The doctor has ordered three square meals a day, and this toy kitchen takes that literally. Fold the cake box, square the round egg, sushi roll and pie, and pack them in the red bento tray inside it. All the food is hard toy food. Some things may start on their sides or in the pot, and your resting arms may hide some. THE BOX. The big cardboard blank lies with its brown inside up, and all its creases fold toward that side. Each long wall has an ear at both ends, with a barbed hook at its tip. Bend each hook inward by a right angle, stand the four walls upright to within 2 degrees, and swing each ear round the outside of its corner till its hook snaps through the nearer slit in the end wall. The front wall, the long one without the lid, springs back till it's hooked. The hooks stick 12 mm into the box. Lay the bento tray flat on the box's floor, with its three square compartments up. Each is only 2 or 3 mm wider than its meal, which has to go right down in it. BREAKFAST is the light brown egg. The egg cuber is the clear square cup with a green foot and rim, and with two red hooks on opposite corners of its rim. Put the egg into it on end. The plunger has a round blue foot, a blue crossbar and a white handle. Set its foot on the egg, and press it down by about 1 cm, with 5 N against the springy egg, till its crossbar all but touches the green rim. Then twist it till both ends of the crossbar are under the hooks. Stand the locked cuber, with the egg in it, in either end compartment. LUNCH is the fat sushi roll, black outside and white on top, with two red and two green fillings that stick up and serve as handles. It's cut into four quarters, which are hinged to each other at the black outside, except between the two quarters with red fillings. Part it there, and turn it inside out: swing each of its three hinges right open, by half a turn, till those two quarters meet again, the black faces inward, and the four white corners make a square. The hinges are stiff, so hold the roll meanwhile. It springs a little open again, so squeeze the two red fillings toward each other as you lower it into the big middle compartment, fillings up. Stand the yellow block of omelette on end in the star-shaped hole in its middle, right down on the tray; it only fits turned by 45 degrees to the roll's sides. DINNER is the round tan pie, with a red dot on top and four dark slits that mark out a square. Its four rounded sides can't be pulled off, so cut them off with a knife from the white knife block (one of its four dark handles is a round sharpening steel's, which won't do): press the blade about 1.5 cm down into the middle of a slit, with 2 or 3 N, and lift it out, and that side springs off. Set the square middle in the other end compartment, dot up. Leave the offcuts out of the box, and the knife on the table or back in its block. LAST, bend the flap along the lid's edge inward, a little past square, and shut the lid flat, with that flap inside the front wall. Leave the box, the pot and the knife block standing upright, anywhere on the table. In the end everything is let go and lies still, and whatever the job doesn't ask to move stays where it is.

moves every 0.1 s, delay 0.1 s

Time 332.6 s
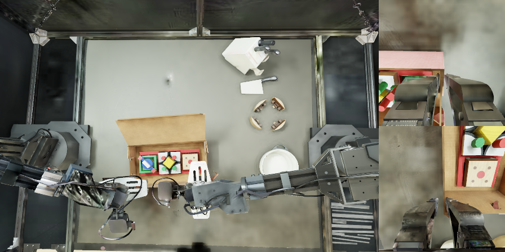C584 R503693225499600498504498400012 L447701226498600501599502511005

R516473501498497516500
R519483500498496520500
R519492500498495522500
R520496499498495522500
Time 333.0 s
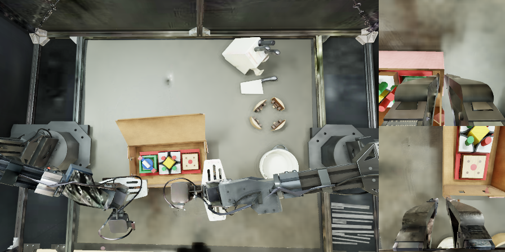C584 R510686226479598495508497400012 L447701226498600501599502511005

R519500501499495521500
R519503500500495521500
R516512500500495520500
R513520499500495519500
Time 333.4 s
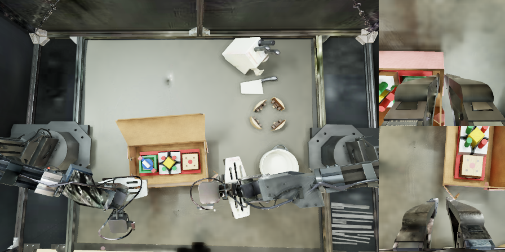C584 R517688227456589492515499401012 L447701226498600501599502511005

R507527499500497511500
R503528498500499503500
R500527498
R499526498500500499500
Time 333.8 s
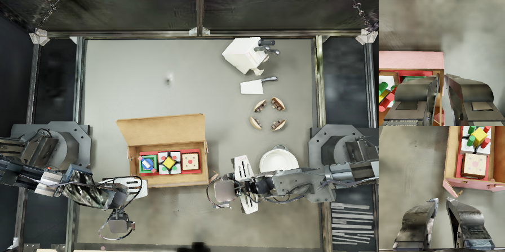C584 R519695227448585491517500401012 L447701226498600501599502511005

R499517498
R500510498
R495505503500501500500
R490504509500503500500
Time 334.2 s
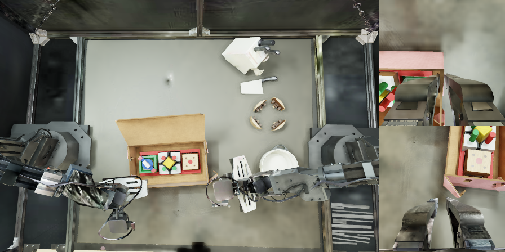C584 R519698227447584491517500401012 L447701226498600501599502511005

R485503512500505500500
R483501513499507500500
R487501509499505500500
R488501507500505500500
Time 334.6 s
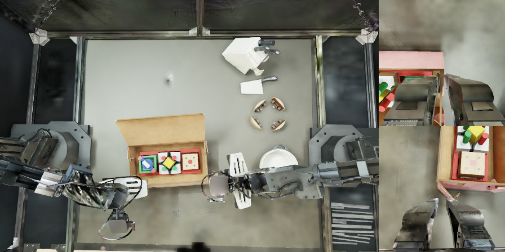C584 R515699230447584493512500401012 L447701226498600501599502511005

R487502506500505500500
R488502506500504500500
R488501505500504500500
R488501504500504500500
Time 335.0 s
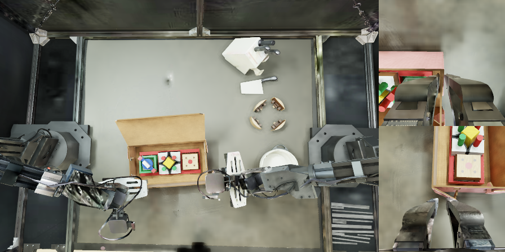C584 R513699231447585496508500400012 L447701226498600501599502511005

R488501503500504500500
R490501503
R491502503
R492503502
